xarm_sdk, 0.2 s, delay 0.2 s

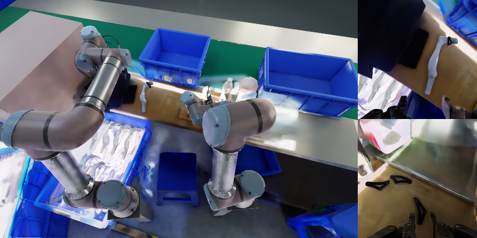R 463 -238 43, 7 -58 -81, -98 -18 4, 24. L 615 313 276, 4 -17 -98, 25 -95 17, 56. Camera -180 22 1066, 53 -3 -85, -7 -100 -1
right.set_servo_cartesian([462.9, -237.7, 43.1, 176.9, -35.8, -78.0])
right.set_gripper_position(229)
left.set_servo_cartesian([615.1, 312.5, 275.8, 170.0, 0.3, 14.9])
left.set_gripper_position(543)

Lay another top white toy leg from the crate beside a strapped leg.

right.set_servo_cartesian([462.8, -233.2, 39.0, 178.2, -43.8, -79.8])
left.set_servo_cartesian([615.3, 312.5, 275.7, 170.0, 0.3, 14.9])
left.set_gripper_position(545)
